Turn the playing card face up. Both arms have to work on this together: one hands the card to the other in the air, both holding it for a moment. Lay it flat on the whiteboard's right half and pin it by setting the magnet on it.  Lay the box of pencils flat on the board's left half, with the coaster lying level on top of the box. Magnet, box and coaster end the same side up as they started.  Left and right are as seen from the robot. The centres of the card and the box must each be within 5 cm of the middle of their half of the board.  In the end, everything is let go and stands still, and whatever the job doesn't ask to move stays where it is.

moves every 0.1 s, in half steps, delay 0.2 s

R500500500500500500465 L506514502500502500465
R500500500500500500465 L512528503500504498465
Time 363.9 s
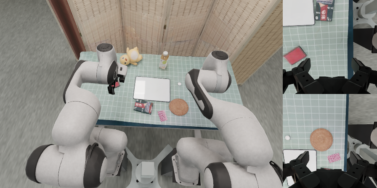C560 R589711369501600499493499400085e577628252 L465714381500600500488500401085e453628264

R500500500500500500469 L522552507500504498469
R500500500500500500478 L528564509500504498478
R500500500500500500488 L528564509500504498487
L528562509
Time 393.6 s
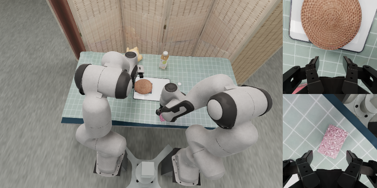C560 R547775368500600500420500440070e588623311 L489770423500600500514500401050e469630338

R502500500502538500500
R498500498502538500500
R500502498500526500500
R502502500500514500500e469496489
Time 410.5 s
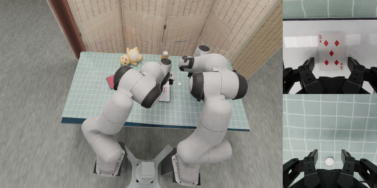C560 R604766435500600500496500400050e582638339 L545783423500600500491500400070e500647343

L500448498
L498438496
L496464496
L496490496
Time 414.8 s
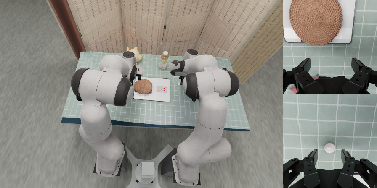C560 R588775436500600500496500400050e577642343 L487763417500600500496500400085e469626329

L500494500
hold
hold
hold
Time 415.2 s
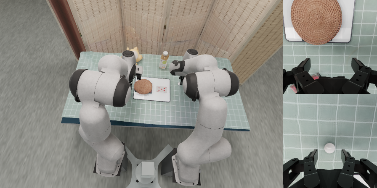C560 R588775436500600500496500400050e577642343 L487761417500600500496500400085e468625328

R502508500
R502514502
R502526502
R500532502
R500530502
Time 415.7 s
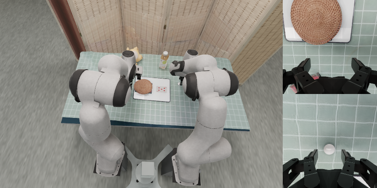C560 R589777436500600499496499400050e577643344 L487761417500600500496500400085e468625328

R500524502
R500514502502500500460
R500510502502500500460
R500504500502500500460
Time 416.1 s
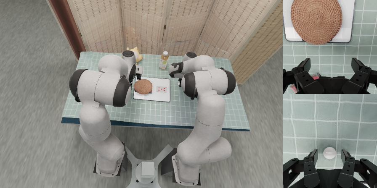C560 R589783436500600499496499400048e577646347 L487761417500600500496500400085e468625328

R500500500500500500469
R500500500500500500477
R500500500500500500478
R500500500500500500478
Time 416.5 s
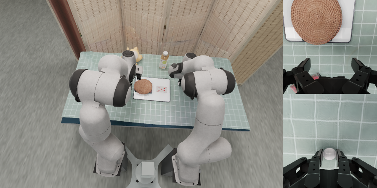C560 R589784436500600500496500400027e577646347 L487761417500600500496500400085e468625328

hold
R500486500
R500470500
R500444498
R502432494
R502456494
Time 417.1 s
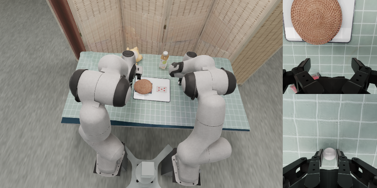C560 R589780437500600500496500400027e577644346 L487761417500600500496500400085e468625328

R500486494
R502508498
R502504500
hold
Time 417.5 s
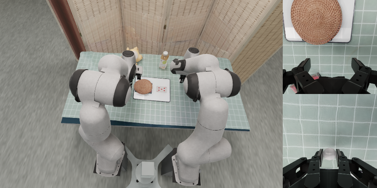C560 R589772436500600500496500400027e578640341 L487761417500600500496500400085e468625328

hold
hold
R486500493
R471500487
R447500480
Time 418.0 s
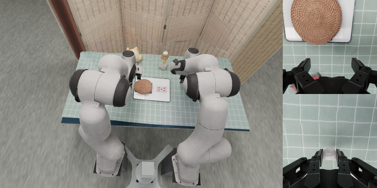C560 R588773436500600500496500400027e577640341 L487761417500600500496500400085e468625328

R437500479
R437502477
R441502479
R441500479
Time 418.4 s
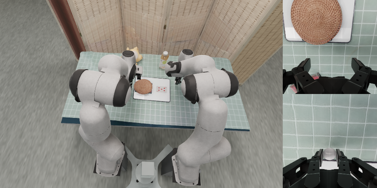C560 R577773432500600499496499400027e574639339 L487761417500600500496500400085e468625328

R435500477
R457500484
R461502484
R455502482
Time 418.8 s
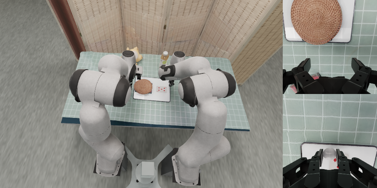C560 R564773427500600499496499400027e570637336 L487761417500600500496500400085e468625328

R435502477e494494490
R443516481e494502500
R465530488
R488538495
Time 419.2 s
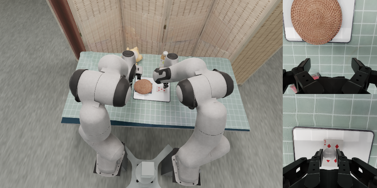C560 R553773423500600499496499400027e567637335 L487761417500600500496500400085e468625328

R490536500
R498522504502500500540
R500512504500500500540
R500504502500500500540
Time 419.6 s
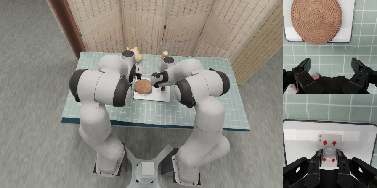C560 R550780422501600500496500400027e566639337 L487761417500600500496500400085e468625328

R498502502500500500540
R498502502500500500539
R500502502500500500530
R500502502500500500521
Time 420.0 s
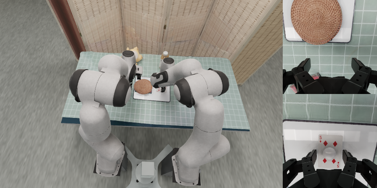C560 R550781422501600500496500400059e566639338 L487761417500600500496500400085e468625328

R500502502500500500512
R500486502
R500472500
R500440498
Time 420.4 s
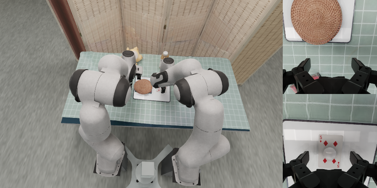C560 R550781422501600500496500400085e566639338 L487761417500600500496500400085e468625328

R500420496
R500416494
R502426494
R502464496
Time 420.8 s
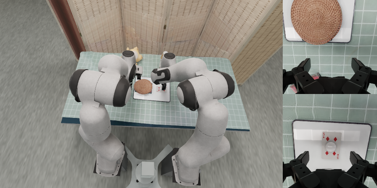C560 R550768423500600500496500400085e568634332 L487761417500600500496500400085e468625328

R502490498
R500506498
hold
hold
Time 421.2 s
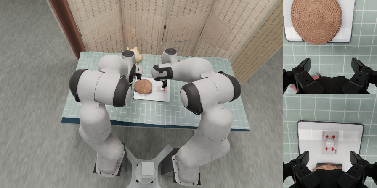C560 R550761422501600500496500400085e569631327 L487761417500600500496500400085e468625328

hold
hold
hold
hold
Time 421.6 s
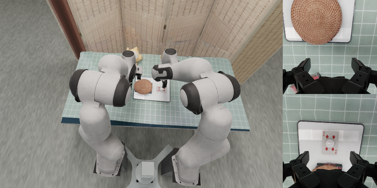C560 R550761422501600500496500400085e569631327 L487761417500600500496500400085e468625328

hold
hold
hold
hold
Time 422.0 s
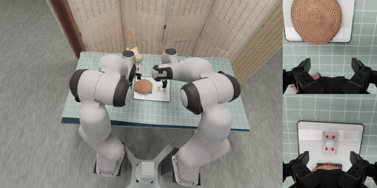C560 R550761422501600500496500400085e569631327 L487761417500600500496500400085e468625328

hold
hold
hold
hold
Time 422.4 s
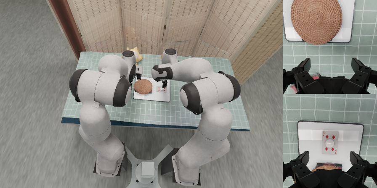C560 R550761422501600500496500400085e569631327 L487761417500600500496500400085e468625328

done
